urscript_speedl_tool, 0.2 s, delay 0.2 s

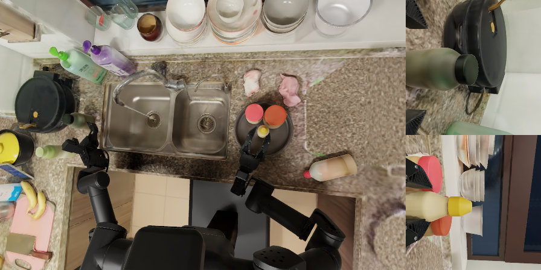R 32 899 69, 38 -2 92, 93 0 -38, 44. L -846 916 103, -66 34 66, 71 0 71, 108. Camera 1019, -23 97 6, 97 23 0

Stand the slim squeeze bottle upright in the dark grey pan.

speedl(in_tool([-0.032, 0.001, 0.007, -0.02, -0.01, -0.01]), a=5) # right
rq_move(255) # right
speedl(in_tool([0.000, 0.000, 0.000, 0.00, 0.00, 0.00]), a=5) # left
rq_move(1) # left
